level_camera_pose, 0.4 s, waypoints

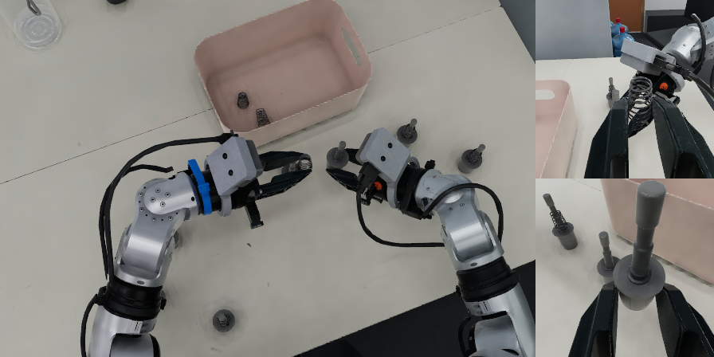R 98 871 306, -77 48 43, 50 3 86, 26. L 38 759 264, 93 15 32, 33 -1 -94, 17. Camera 954, 0 95 31, 100 0 0
R525718327423548543550503586026 L510690316593515532533499406017

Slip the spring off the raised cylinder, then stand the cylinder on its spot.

R527730337441550563573501568012 L504699312598506521521499402002
